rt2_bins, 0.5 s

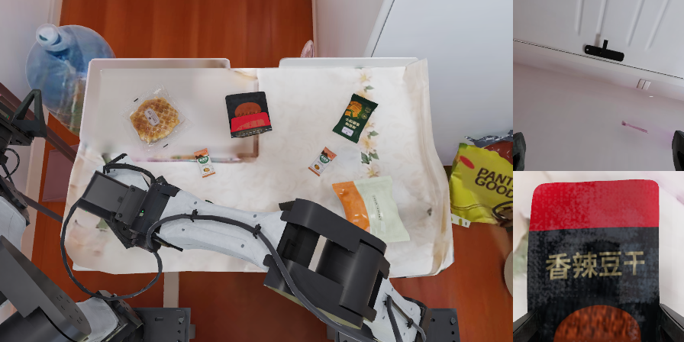R 207 213 41, 31 32 -90, 63 -78 -6, 70. L 367 381 217, 98 -16 -8, 11 20 97, 97. Camera 1 1 864, 32 1 -95, 0 -100 -1

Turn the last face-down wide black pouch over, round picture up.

0 125 123 115 121 129 128 87 128 128 127 129 128 128 1
